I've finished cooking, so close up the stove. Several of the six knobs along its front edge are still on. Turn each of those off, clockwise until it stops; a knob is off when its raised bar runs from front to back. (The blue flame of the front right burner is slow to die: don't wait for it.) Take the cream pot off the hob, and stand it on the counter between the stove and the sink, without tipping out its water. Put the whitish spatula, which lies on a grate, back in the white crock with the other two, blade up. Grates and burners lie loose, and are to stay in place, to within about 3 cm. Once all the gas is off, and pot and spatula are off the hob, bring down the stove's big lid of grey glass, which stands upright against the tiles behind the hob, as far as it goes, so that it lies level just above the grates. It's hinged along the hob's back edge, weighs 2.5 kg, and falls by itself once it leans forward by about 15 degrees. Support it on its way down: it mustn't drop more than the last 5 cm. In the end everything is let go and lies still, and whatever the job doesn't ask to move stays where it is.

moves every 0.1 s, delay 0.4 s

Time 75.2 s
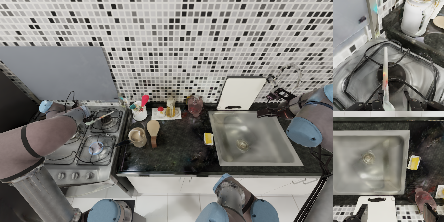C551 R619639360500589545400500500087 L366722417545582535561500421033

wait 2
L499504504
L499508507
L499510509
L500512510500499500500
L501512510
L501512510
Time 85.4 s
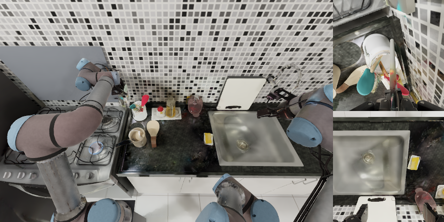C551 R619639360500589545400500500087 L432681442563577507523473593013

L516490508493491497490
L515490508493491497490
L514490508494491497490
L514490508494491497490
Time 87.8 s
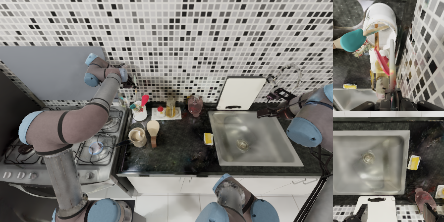C551 R619639360500589545400500500087 L448673449569572509490497599012

L503496503498498499490
L503496503
L503496502499498499490
L502497502
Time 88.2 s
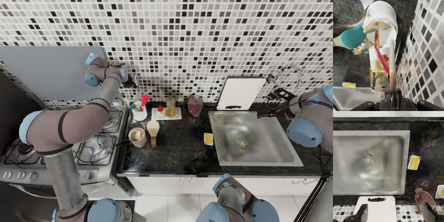C551 R619639360500589545400500500087 L448673450569572509489498599012

L502497501
L501497501
L501498500
L500498500
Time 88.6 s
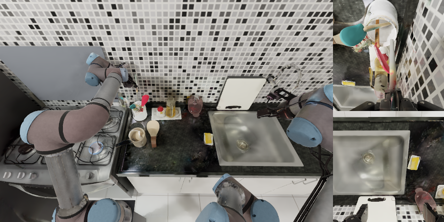C551 R619639360500589545400500500087 L449672450570571509487500599012

hold
hold
hold
hold
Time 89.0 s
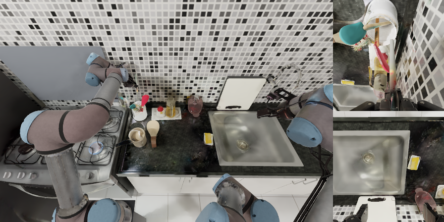C551 R619639360500589545400500500087 L450672451570571509487500599012

hold
hold
hold
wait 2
L499506498
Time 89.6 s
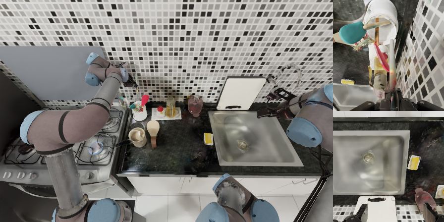C551 R619639360500589545400500500087 L450672450570571510487500599012

L498511496500501500490
L497517494500502500490
L496520492
L496519492500503500490
L496521494
L496522496
L496524497
L496526498
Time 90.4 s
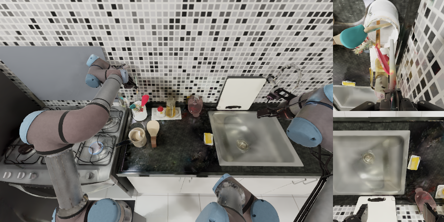C551 R619639360500589545400500500087 L449675449570571508488500599012

L496525499
L496525499
L496525500
L496526500
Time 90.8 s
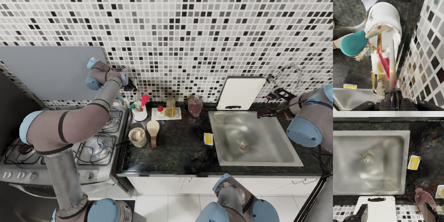C551 R619639360500589545400500500087 L448680448570571508490499599012

L496527500
L496525500
L496525500
L496526500
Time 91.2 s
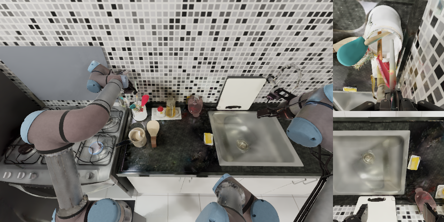C551 R619639360500589545400500500087 L447685448570571508490499599012

L495526500
L495527500
L496525499
L496525499
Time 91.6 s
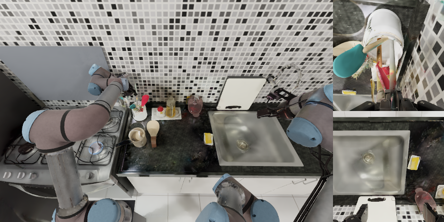C551 R619639360500589545400500500087 L446691448570571508490499599012

L496524499
L496523500
L496522500
L497521500
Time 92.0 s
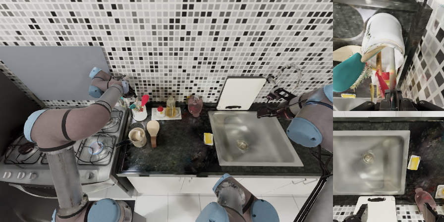C551 R619639360500589545400500500087 L445696447570571508490499599012

L497519500
L498517500
L498515500
L498514500
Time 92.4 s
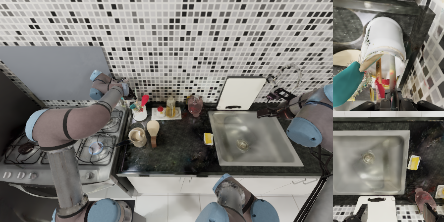C551 R619639360500589545400500500087 L444700447570571508490499599012

L498514500
L498513500
L498512500
L498512499
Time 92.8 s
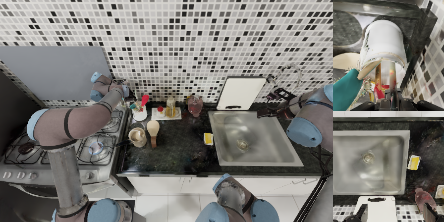C551 R619639360500589545400500500087 L444704447570571508490499599012

L498511499
L498510499
L499509500
L499509500
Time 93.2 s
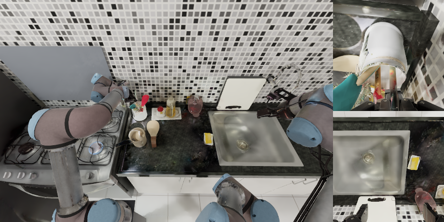C551 R619639360500589545400500500087 L443706447570571508490499599012

L499508500
L499508500
L499508500
L499507500
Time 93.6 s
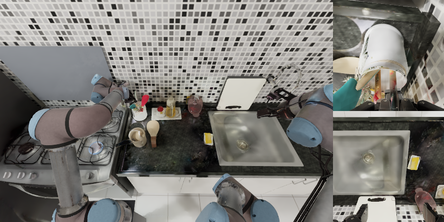C551 R619639360500589545400500500087 L443708447570571508490499599012

L499507500
L499507500
L499507499
L499508499
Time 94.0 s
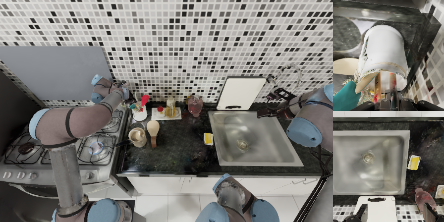C551 R619639360500589545400500500087 L443709447570571508490499599012

L499508499
L499507500
L499506500
L499505500
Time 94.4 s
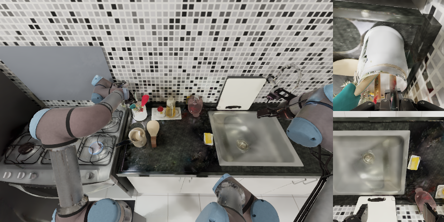C551 R619639360500589545400500500087 L443710447570571508490499599012

L500504500
L500504500
L500503500
L500503500
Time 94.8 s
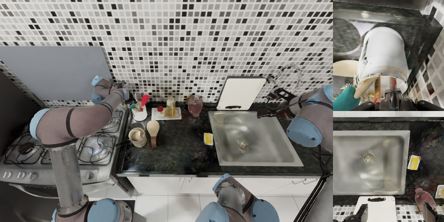C551 R619639360500589545400500500087 L443711447570571507490500599012

hold
hold
hold
L500499500500500500514
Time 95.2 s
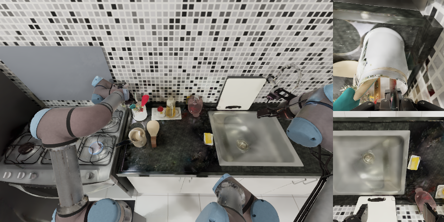C551 R619639360500589545400500500087 L443712447570571507490500599012

L500499500500500500512
L500499500500500500512
L500499500500500500512
L500499500500500500508
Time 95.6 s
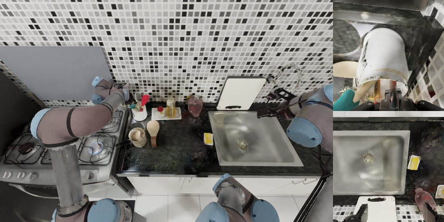C551 R619639360500589545400500500087 L443712447570571507490500599012

hold
hold
hold
hold
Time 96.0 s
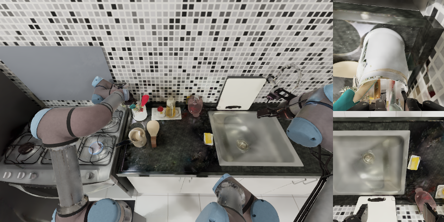C551 R619639360500589545400500500087 L443712447570571507490500599024

hold
hold
hold
L492491499
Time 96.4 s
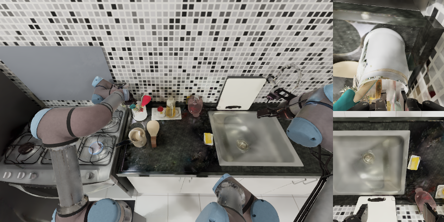C551 R619639360500589545400500500087 L443712447570571507490500599024

L484483499
L469468497
L458456496
L448447497504499504500
L442441497507498506500
L438438499512496511512
L437437501516495514512
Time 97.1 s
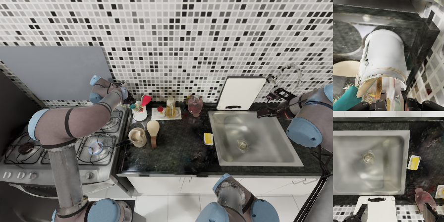C551 R619639360500589545400500500087 L438707447570571507490500599024

L436436503520494517512
L436436504522493519512
L436437504523493520500
L436437504523492520500
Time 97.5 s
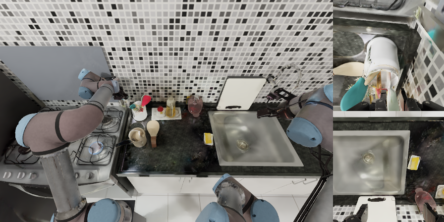C551 R619639360500589545400500500087 L424693446565574514488493599024

L436436504523492520500
L436436505524492520500
L436436505524492520500
L436436505524492520500
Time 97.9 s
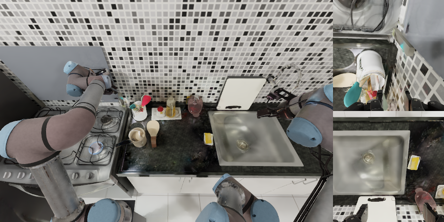C551 R619639360500589545400500500087 L408677447552580531485473595037

L436436504524492520500
L436436504523492520500
L436436504523493520500
L436435504523493520500
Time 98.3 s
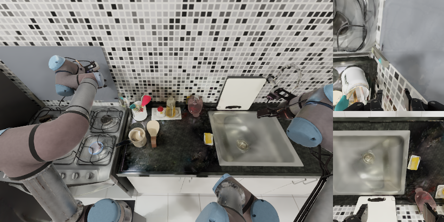C551 R619639360500589545400500500087 L393661448535579550486452586037

L436434507522493519500
L437433510521493518500
L440431517517494515500
L455447514512496511500
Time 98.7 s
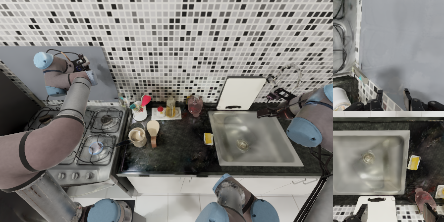C551 R619639360500589545400500500087 L378646449519572567490434574037

L457448519510497509500
L461452523506498506500
L461450527505498504500
L466456527503499503500
